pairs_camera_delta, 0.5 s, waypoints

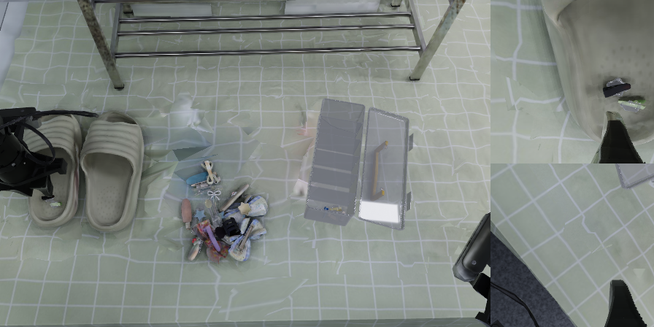R 319 140 602, -13 6 99, 56 -82 12, 30. L -355 41 750, 2 47 88, 100 -7 2, 30. Camera 761, 0 -45 -89

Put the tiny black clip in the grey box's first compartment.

R: position x=+0 y=+0 z=+0 rotation rx=+0.0 ry=+0.0 rz=+0.0 grip=-1 | L: position x=-4 y=+7 z=+21 rotation rx=-1.0 ry=-7.7 rz=-13.7 grip=+1
